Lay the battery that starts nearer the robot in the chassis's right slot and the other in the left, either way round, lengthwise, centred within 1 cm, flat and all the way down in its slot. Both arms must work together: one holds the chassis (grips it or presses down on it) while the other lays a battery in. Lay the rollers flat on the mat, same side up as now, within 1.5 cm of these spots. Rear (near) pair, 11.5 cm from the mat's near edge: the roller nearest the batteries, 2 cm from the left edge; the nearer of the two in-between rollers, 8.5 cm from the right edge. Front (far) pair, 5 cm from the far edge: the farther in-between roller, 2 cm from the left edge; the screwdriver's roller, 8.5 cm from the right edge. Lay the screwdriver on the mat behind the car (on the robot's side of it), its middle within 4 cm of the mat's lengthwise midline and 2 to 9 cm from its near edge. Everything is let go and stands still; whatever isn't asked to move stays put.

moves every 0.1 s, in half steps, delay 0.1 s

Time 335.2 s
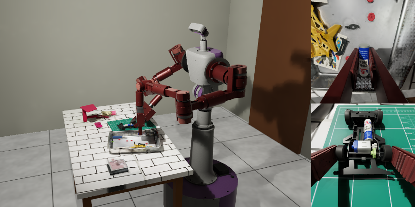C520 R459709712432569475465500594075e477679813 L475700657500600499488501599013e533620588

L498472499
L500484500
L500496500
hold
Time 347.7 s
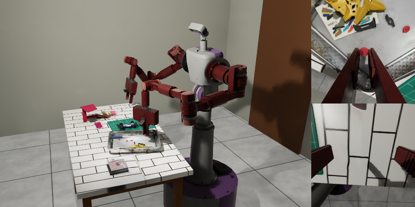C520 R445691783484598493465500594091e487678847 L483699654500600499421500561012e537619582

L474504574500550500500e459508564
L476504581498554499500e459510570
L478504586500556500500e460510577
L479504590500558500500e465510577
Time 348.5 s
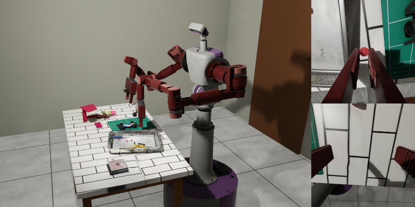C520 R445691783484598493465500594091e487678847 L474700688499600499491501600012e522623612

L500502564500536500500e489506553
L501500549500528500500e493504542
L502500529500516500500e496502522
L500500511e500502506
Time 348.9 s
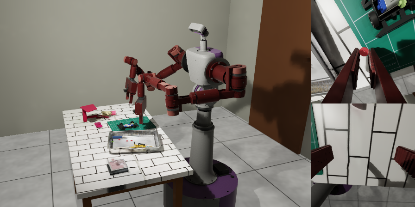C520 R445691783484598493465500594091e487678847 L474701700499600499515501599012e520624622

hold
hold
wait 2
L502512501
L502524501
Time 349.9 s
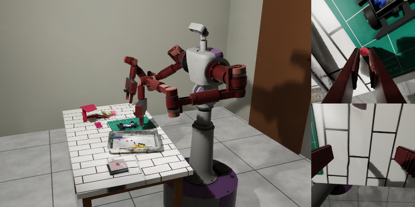C520 R445691783484598493465500594091e487678847 L474707701499600499517501599012e520627624

L502524501
L502524501
L500518500
L500512500
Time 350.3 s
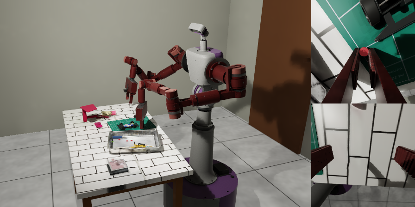C520 R445691783484598493465500594091e487678847 L475712702499600499517501599012e521630624

L500504500500500500514
L500500500500500500511
L500492500
L500484500
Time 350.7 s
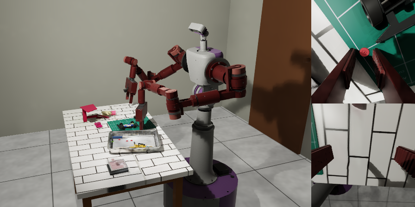C520 R445691783484598493465500594091e487678847 L475713702499600499517501599023e521630625

L500476500e495476496
L500472500e495474496
L498472499
L498474499
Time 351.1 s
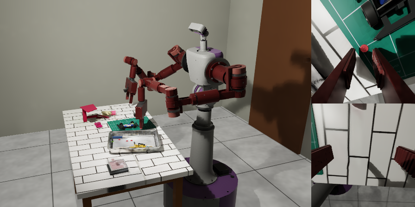C520 R445691783484598493465500594091e487678847 L474708702499600499517501599023e520627624

L498472499
L500470500
L500484500
L500496500
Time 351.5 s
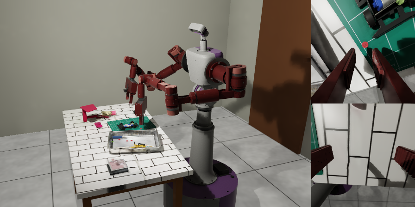C520 R445691783484598493465500594091e487678847 L474702701499600499517501599023e520624624

hold
hold
L488498476e504502482
L459492414e512502445
L437488348e522502406
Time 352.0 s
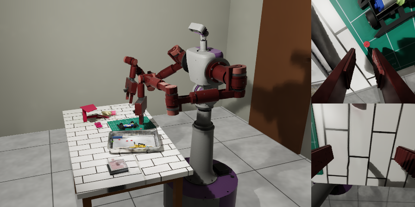C520 R445691783484598493465500594091e487678847 L473701698499600499518501598023e520624620

L433484308e534504387
L450486321e538504399
L473490379e527502433
L490496447e513500471
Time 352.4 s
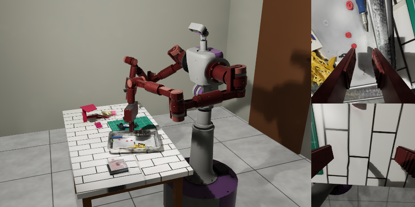C520 R445691783484598493465500594091e487678847 L460698662499600498517502599023e526624602

L497500490
hold
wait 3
L504524501e501500498
L507568505e501500496
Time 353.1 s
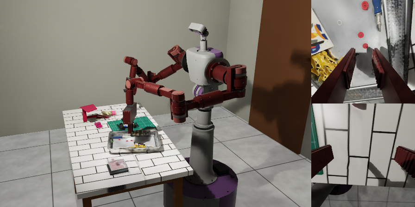C520 R445691783484598493465500594091e487678847 L460699658499600499517501599023e527624599

L508576501e501500498
L505540498e501500498
L503508499
hold
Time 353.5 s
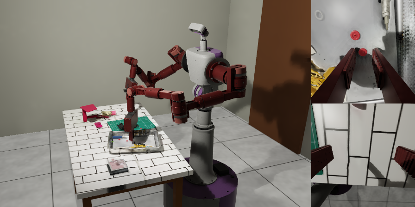C520 R445691783484598493465500594091e487678847 L461710659500600499517501599023e527625599

hold
hold
L499510497
L498520495
L500518496
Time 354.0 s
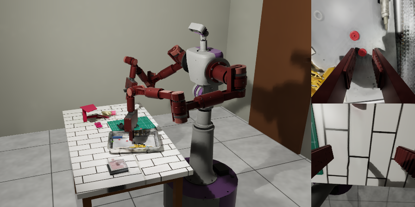C520 R445691783484598493465500594091e487678847 L461711659499600499517501599023e527625599

L501512498
L500502500
hold
L500498500500500500495
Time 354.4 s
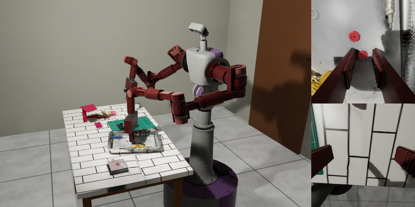C520 R445691783484598493465500594091e487678847 L461713659499600499517501599023e528626599

L500500500500500500495
L502500501500500500492
L502500501500500500492
L500500500500500500493
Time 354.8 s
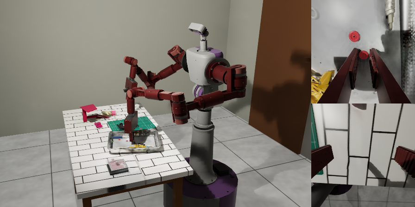C520 R445691783484598493465500594091e487678847 L461713659499600499517501599014e528626599

L500500500500500500495
L500500500500500500495
L500500500501500498495
L500500500500500500495
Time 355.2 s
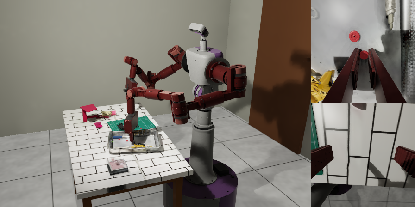C520 R445691783484598493465500594091e487678847 L461713658500600499517501599012e528626599

L500492500500500500506
L500484500
L500478500
L500474500
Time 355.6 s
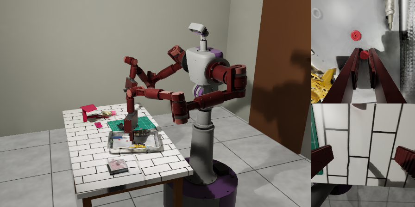C520 R445691783484598493465500594091e487678847 L461711658500600499517501599012e528625599

L500472500
L498472499
L498470499
L500470500
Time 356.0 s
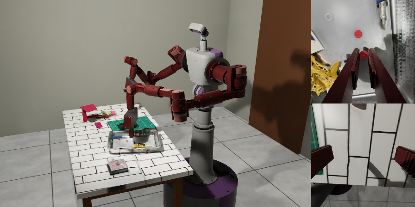C520 R445691783484598493465500594091e487678847 L461705658500600499517501599012e527622598

L500472500
L500472500
L498472499
L497472501
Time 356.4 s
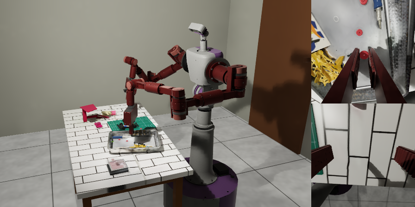C520 R445691783484598493465500594091e487678847 L461699658500600499517501599012e527619598

L499482502
L500494500
hold
hold
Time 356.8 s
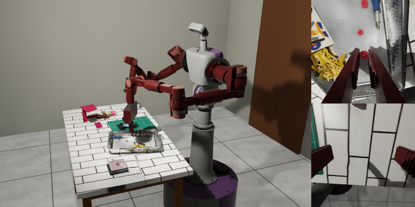C520 R445691783484598493465500594091e487678847 L461696658500600499517501599012e527618599

L494506528499510504500e492504516
L480520599497538514500e474512563
L472532688495570524500e458522619
L484532754493588531500e458528657
L509522783494594534500e470528670
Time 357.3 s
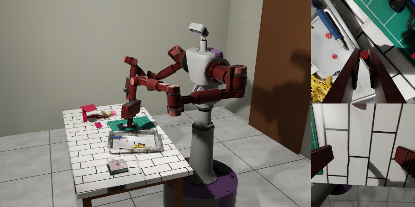C520 R445691783484598493465500594091e487678847 L456700685486599498551509586012e522620614

L529506748498580529500e488522645
L531500668499552519500e498514597
L515500568499520508500e500506540
L502500511
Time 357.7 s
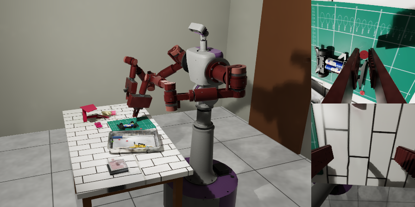C520 R445691783484598493465500594091e487678847 L461702729470595508583522552012e518624640

hold
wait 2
L500514500
L502524501
L503528499
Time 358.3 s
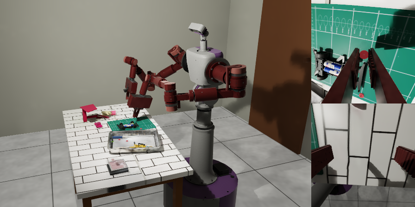C520 R445691783484598493465500594091e487678847 L461703730469595508583523551012e519625641

L502528501
L502526501
L500524500
L500518500
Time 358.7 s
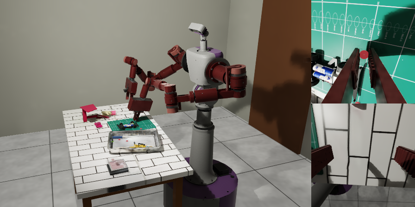C520 R445691783484598493465500594092e487678847 L461709730469595508583523551012e519628641

L500512500
L500504500500500500514
L500498500500500500511
L500490500
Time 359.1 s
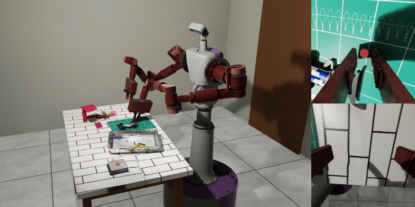C520 R445691783484598493465500594092e487678847 L461711730469595508583523551022e519629641

L500484500
L500478500
L500474500
L500472500
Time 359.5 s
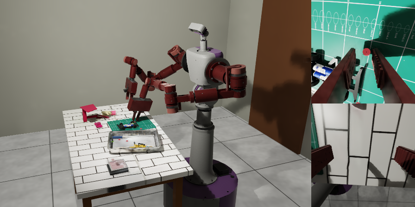C520 R445691783484598493465500594092e487678847 L461708729469595508583523551023e519627641

L500470500
L500470500
L498472499
L498484499
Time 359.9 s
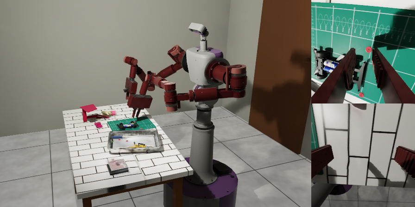C520 R445691783484598493465500594092e487678847 L461702729469595507583523552023e518625640

L500496500e497488501
Le499490502
hold
hold
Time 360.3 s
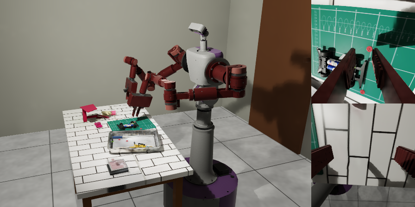C520 R445691783484598493465500594092e487678847 L461700729469595507583523551023e518623640

hold
L482498474501486496500e499500491
L437498406508450490500e501502464
L398498323514410486500e503506430
L392500265515386482500e508508411
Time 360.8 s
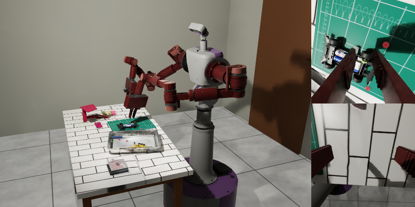C520 R445691783484598493465500594092e487678847 L452700716472596504567516572023e518623635

L414502252518384481500e513508409
L442502280517400483500e516506418
L472502357509438488500e510502450
L490500441504476495500e505500481
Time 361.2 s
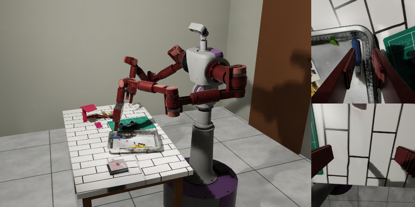C520 R445691783484598493465500594092e487678847 L435700668484599497497502600023e521624618

L499500491
hold
hold
hold
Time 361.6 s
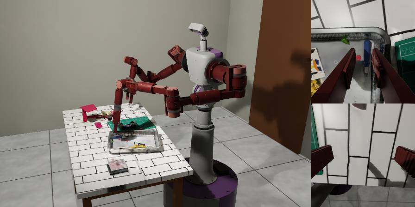C520 R445691783484598493465500594092e487678847 L435700664486599498491501600023e521624616

L501516503e500500500
L507546505500502500500e501500498
L509552504e501500498
L504526500e500500500
L500504500
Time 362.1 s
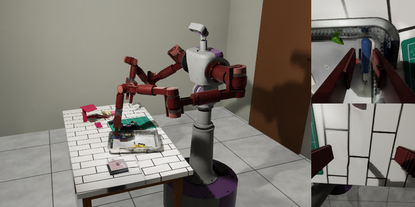C520 R445691783484598493465500594092e487678847 L436707665486599498493501600023e521624616

hold
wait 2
L498512499
L496522499
L498518499
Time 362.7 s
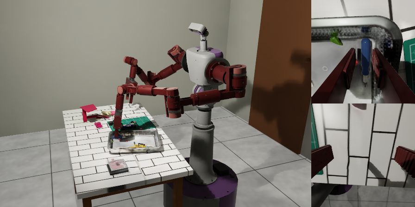C520 R445691783484598493465500594092e487678847 L436709665486599499492500600023e521625616

L500514500
L500508500500500500494
L500502500500500500494
L500500500500500500490
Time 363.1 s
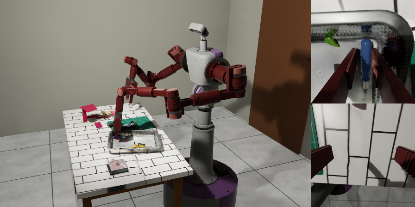C520 R445691783484598493465500594092e487678847 L436711665486599499492500600019e521626616

L500500500500500500490
L500500500500500500493
L500500500500500500495
L500500500500500500495
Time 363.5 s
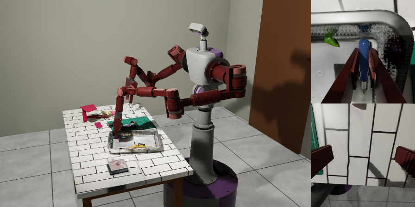C520 R445691783484598493465500594092e487678847 L436711665486599499492500600012e521626616

L500492500500500500504
L500484500
L500478500
L498472499
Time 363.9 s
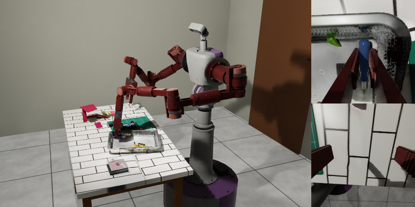C520 R445691783484598493465500594092e487678847 L436710665486599498492501600012e521625616

L500472500
L500472500
L500470500
L498470499
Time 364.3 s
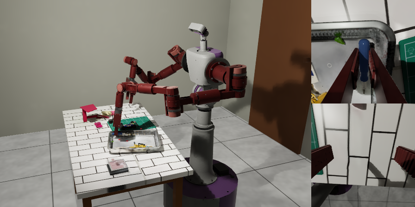C520 R445691783484598493465500594092e487678847 L436704665486599498493501600012e521623616

L498472499
L500472500
L500472500
L500470500
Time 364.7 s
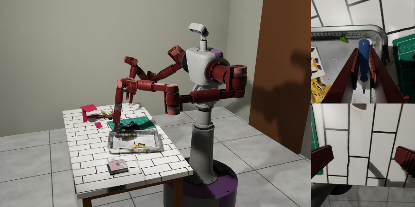C520 R445691783484598493465500594092e487678847 L436698665486599498493501600012e521620615

L500484500
L498494499
hold
hold
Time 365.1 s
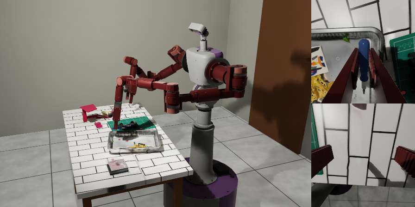C520 R445691783484598493465500594092e487678847 L436695665486599498493501600012e520618616

L533516589500526500500e493508531
L625542777503586497500e484528599
L606534725503570497500e488524583
L655528742508580496500e494526596
L674520738507586498500e498526597
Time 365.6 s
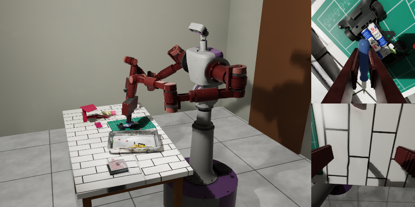C520 R445691783484598493465500594092e487678847 L455701707488599507539498592012e519622629

L617510644505546498500e500516562
L519500522502508501500
hold
hold
